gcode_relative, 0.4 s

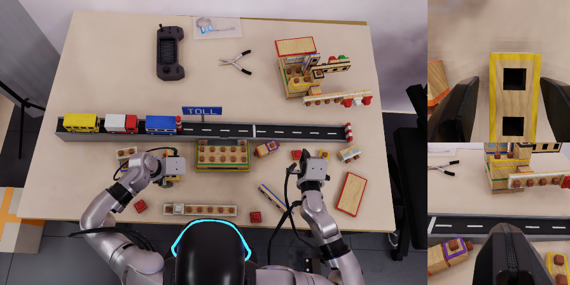R 341 -245 145, 96 2 -26, 2 -100 0, 0. L 279 141 27, 4 -34 -94, -99 -11 -1, 51. Camera 49 -6 985, 34 2 -94, 6 -100 0

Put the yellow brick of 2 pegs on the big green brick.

T2 G91 G1 X0.3 Y-0.4 Z-0.9 A0.0 B0.4 C0.3 S11.2
